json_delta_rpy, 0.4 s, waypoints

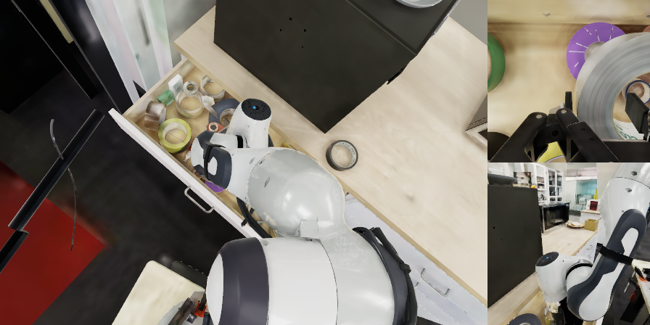R 480 260 -106, -20 0 -98, 20 98 -4, 56. Camera 252 233 811, 29 -1 -96, 45 -88 15

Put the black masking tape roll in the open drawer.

{"arm": {"position": {"x": 10.9, "y": -25.9, "z": 121.0}, "rotation": {"roll": 0.1, "pitch": 0.3, "yaw": 0.0}, "grip": 0.64}}
